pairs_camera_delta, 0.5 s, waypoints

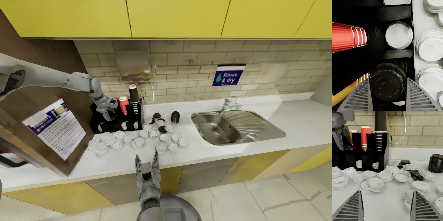R -110 258 555, -24 -28 93, 97 -14 20, 100. L -460 45 794, -15 56 81, 2 82 -57, 71. Base. Camera 648, 0 -81 -58

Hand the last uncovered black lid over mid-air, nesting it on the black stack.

R: position x=+0 y=+0 z=+0 rotation rx=+0.0 ry=+0.1 rz=-0.1 grip=+1 | L: position x=-3 y=+63 z=+38 rotation rx=+3.5 ry=+1.0 rz=+1.3 grip=-4 | base forward=+0 left=+0 turn_left=+0.0
